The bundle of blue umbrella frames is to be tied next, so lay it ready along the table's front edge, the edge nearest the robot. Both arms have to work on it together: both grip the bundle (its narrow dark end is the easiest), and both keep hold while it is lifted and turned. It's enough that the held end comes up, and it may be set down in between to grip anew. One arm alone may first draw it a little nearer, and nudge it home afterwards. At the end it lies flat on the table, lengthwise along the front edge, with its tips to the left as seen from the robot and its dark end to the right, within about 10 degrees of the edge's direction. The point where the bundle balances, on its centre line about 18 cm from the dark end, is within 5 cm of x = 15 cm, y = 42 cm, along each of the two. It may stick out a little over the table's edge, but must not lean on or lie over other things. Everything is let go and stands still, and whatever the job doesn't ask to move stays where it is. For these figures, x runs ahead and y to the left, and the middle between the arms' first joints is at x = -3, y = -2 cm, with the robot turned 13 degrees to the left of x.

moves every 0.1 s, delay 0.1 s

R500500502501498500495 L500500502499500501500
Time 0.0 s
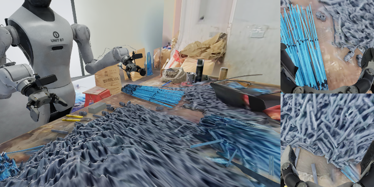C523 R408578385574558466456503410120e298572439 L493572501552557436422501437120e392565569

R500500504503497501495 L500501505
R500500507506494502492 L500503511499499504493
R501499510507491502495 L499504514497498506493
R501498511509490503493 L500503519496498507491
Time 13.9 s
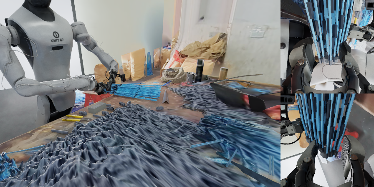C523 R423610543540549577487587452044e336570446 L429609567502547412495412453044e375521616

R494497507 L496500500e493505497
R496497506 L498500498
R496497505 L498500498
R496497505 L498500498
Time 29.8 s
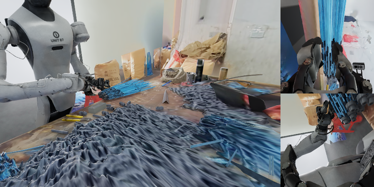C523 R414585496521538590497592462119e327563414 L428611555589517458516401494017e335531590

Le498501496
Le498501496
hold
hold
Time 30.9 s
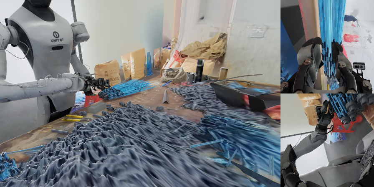C523 R414585496521538590497592462119e327563414 L429611555589517458516401493017e335531590

L512499497
L517498496e501509494
L518497493e500510491
L517498493
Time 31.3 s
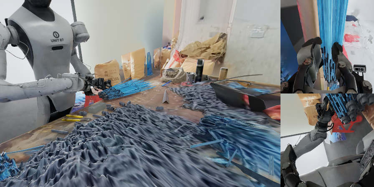C523 R414585496521538590497592462119e327563414 L434612554589518458516402493017e336534589

L515498490
L512498490
L509499491
L507499493e499506492
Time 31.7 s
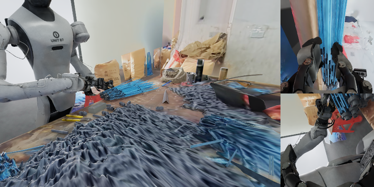C523 R414585496521538590497592462119e327563414 L439611551589517458516402493017e336536587

L506499493e498506492
L506499494
L506499494
L506499494
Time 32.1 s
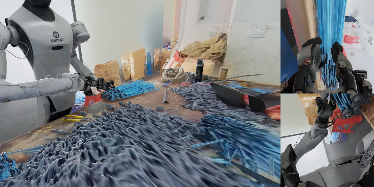C523 R414585496521538590497592462119e327563414 L441611550589517458516401493017e336538585

L506499494
L503499496
L501499497
L501499498
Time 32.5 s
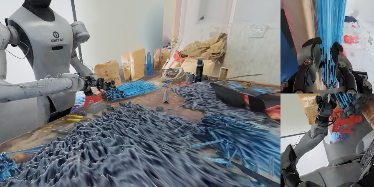C523 R414585496521538590497592462119e327563414 L442611549589517458516401493017e337539584

L501500498
L500500498
L500499498
L500499498
L500500498
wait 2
L496500497
L492499495500501500500
L485499488500503502500
L480499485501504502500
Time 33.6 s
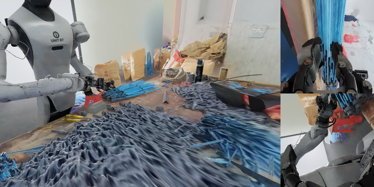C523 R414585496521538590497592462119e327563414 L440611546588517457516402493017e336538584

L479500478502504503500
L480500474501503503500
L481499472501503503500
L482499472501504503500
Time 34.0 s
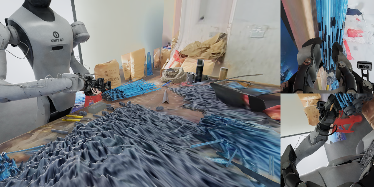C523 R414585496521538590497592462119e327563414 L431611535584522451519403489017e331535581

L487498475501503502500
L492499478501502502500
L501500484
L507500486
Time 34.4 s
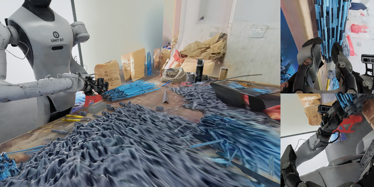C523 R414585496521538590497592462119e327563414 L428611526582525448521403487017e329534578

L512500488
L512500491e508508503
L509500494e507506505
L507500495
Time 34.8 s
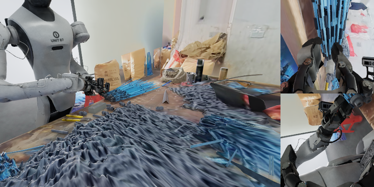C523 R414585496521538590497592462119e327563414 L432610522582525448521403487017e331537578

L506500496
L506501496
L506501497
L504501498
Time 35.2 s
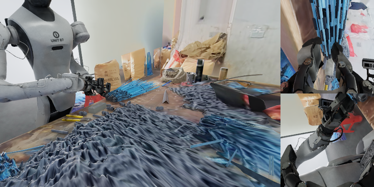C523 R414585496521538590497592462119e327563414 L434610519582525448521403487017e332539578

L504501498
L505501498
L503501499
hold
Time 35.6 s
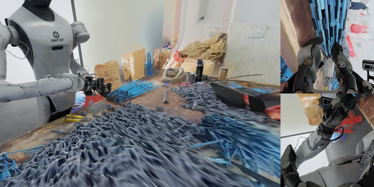C523 R414585496521538590497592462119e327563414 L436610518582525448521403487017e332540577

hold
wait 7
L496499504
L491499508
L483493516500501500525
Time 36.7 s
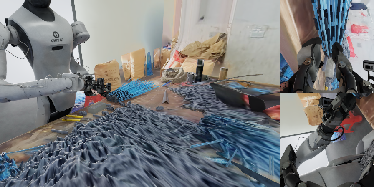C523 R414585496521538590497592462119e327563414 L435611519582526449522403487017e332538578

L478489522500501501525
L481479527502503502540
L486470529503504504540
L493464530504505504540
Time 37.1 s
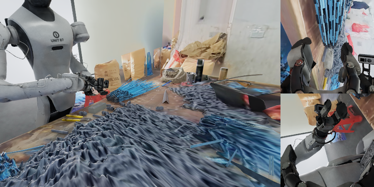C523 R414585496521538590497592462119e327563414 L427603530579530447525405485068e328526585

L495462528504506505532
L497470520504505503519
L498479513503504502508
L498489505
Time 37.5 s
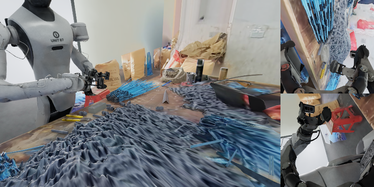C523 R414585496521538590497592462119e327563414 L426592539574537444530407479099e328512592

L499495501
L499498498
L500499498
L500499499
L500498499
L500498499
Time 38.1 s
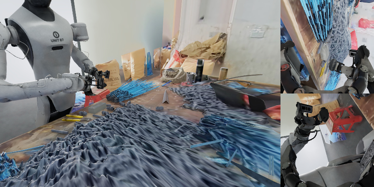C523 R414585496521538590497592462119e327563414 L426591540574537444530407478099e328510593

hold
hold
hold
hold
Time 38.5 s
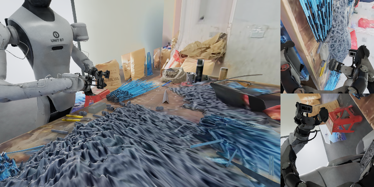C523 R414585496521538590497592462119e327563414 L426591539574537443530407478099e328510593

hold
hold
hold
hold
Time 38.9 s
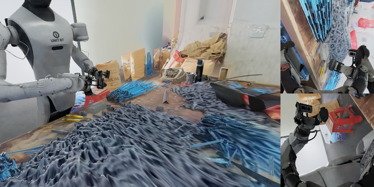C523 R414585496521538590497592462119e327563414 L426591539574537443530407478099e328510593

hold
hold
hold
hold
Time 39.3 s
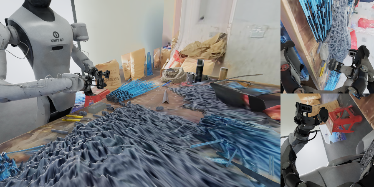C523 R414585496521538590497592462119e327563414 L426591539574537443530407478099e328510593

hold
hold
hold
hold
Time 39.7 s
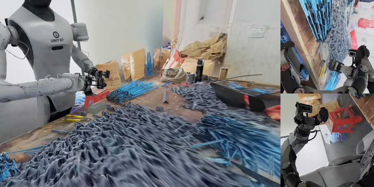C523 R414585496521538590497592462119e327563414 L426591539574537443530407478099e328510593

done
